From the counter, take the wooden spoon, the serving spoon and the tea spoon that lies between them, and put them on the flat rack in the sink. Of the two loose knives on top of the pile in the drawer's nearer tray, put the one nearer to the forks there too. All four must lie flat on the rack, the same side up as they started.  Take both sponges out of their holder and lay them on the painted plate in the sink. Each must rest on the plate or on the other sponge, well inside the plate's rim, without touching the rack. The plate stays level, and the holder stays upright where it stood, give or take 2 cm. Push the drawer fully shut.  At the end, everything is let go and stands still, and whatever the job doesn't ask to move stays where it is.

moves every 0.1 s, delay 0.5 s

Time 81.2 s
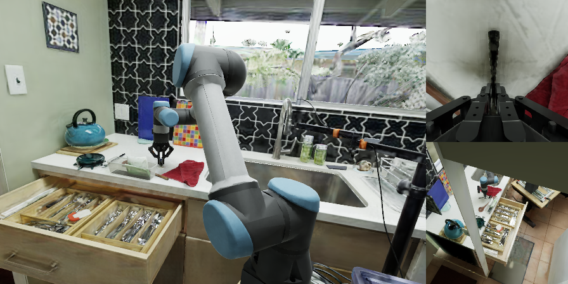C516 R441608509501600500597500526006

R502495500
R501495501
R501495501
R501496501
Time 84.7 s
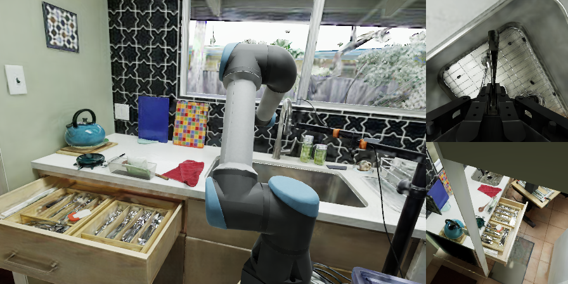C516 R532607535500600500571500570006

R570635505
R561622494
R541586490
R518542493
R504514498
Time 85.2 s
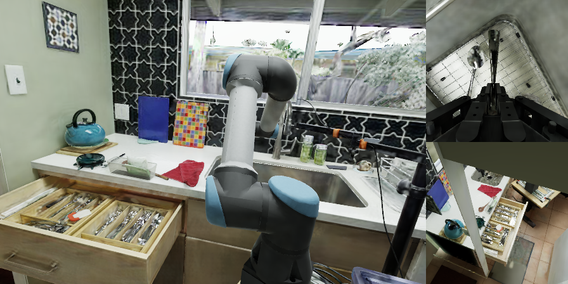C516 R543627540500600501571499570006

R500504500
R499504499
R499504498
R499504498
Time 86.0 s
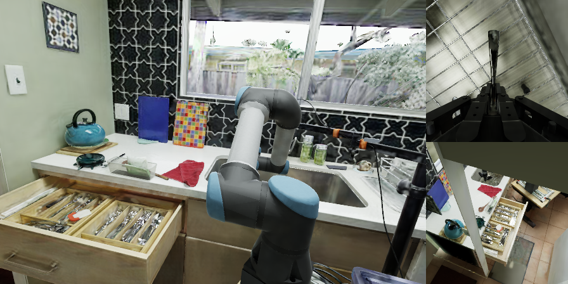C516 R564666538500600501571499570006

R500501500
hold
hold
hold
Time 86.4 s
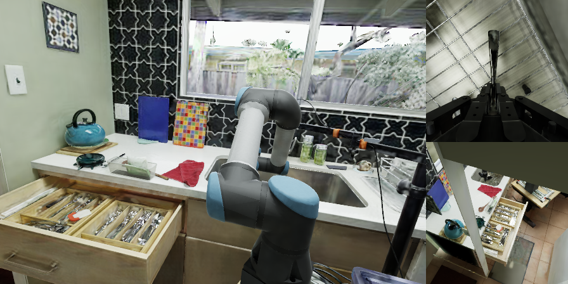C516 R564667538500600500571500570006

hold
R499503499
R499506499
R500507499
R500505501
R500501502500500500520
R500500502501500500520
R500500501500500500520
R500500501501500500509
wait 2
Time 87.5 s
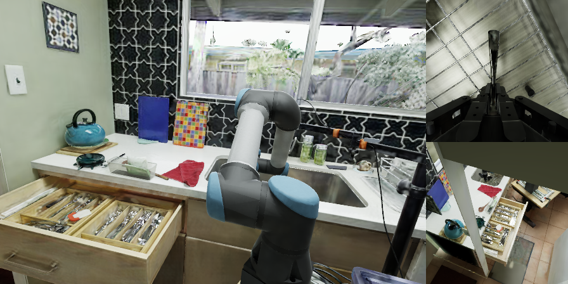C516 R563669538500600500571500570006

hold
hold
hold
hold
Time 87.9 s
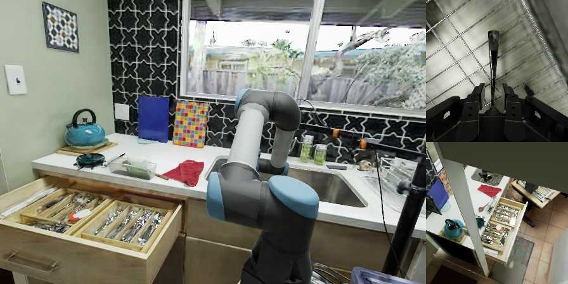C516 R563669538500600500571500570026

hold
R500486500
R500472500
R500452500499499500500
R500442500498499501500
R488438497497498502500
R475441494497498502500
R460449491497497502500
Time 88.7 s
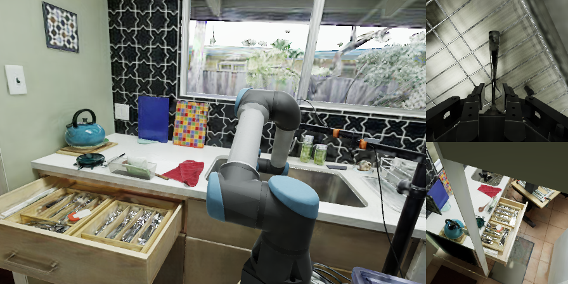C516 R563665538500600500571500570026

R454453489497497503500
R448459487497497503500
R447460487497497503500
R446461487497497502500
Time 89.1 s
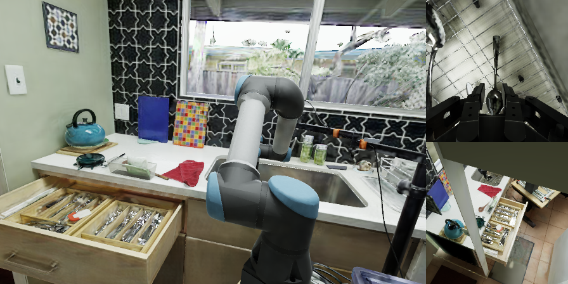C516 R561648538498600498570503571026

R446461487497497502500
R446460487497497502500
R446460487497497503500
R447460487497497503500
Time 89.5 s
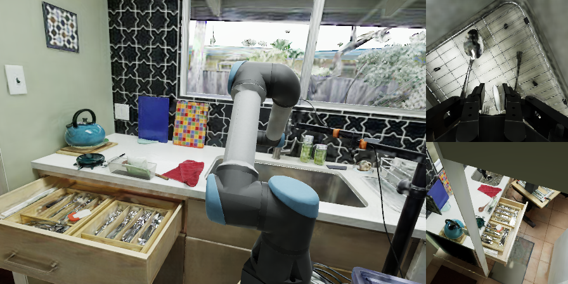C516 R543630534495600494567508574026

R447460488497498502500
R455466490497498502500
R462471491498498501500
R479483494
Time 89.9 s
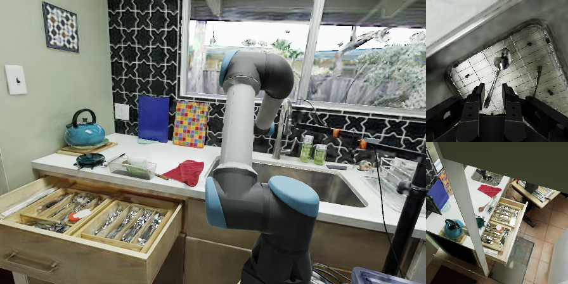C516 R526619530493599490564512575026

R490489497
R498495499
R498495499
R499496499
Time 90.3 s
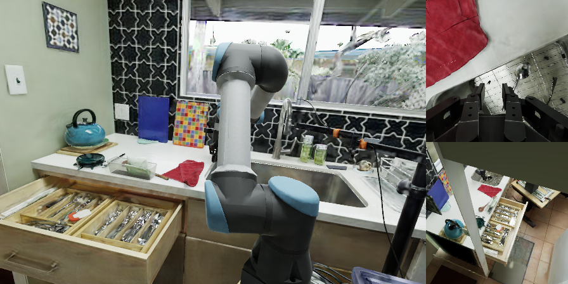C516 R507606525490598486562517577026

R499496499
R499497499
R499498499
hold
hold
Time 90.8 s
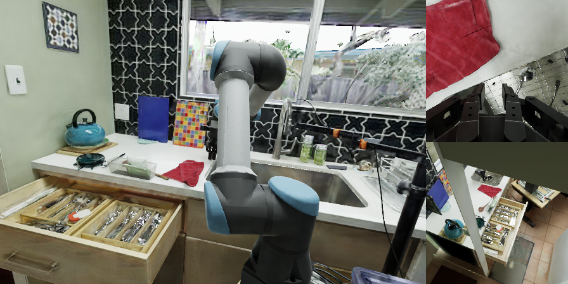C516 R505604525490598486561517577026

hold
hold
R482500501499499501500
R434499500498497504500
